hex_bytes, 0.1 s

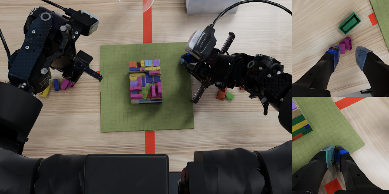R 66 836 335, -68 62 40, 51 0 86, 0. L -165 807 300, 0 100 1, 86 0 -52, 23. Camera 849, -1 96 29, 100 1 0

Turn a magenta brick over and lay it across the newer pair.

800800800800800800FFF7FD804809800800800C1F
